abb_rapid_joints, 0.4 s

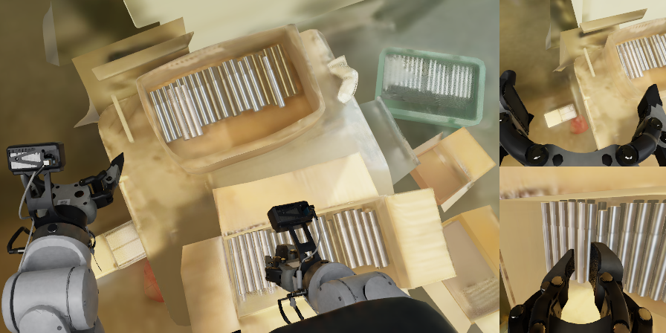R joints -106 -76 57 -121 -65 35 54, 240 -18 49, 38 39 -84, -2 -90 -43, 17. L joints 89 -85 -93 -127 77 -7 -63, 457 233 245, 81 -15 -56, -16 -99 2, 121. Camera 227 28 1170, 16 -4 -99, -26 -97 0
T_ROB_R: MoveAbsJ [-106.2,-76.0,57.2,-121.1,-64.9,34.9,53.8], vmax, fine, tool0;
T_ROB_R: g_MoveTo 16.5;
T_ROB_L: MoveAbsJ [89.3,-84.8,-92.8,-127.3,77.1,-6.6,-63.1], vmax, fine, tool0;
T_ROB_L: g_MoveTo 120.6;

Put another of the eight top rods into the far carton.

T_ROB_R: MoveAbsJ [-105.3,-77.0,57.2,-118.5,-64.4,34.0,52.6], vmax, fine, tool0;
T_ROB_R: g_MoveTo 15.4;
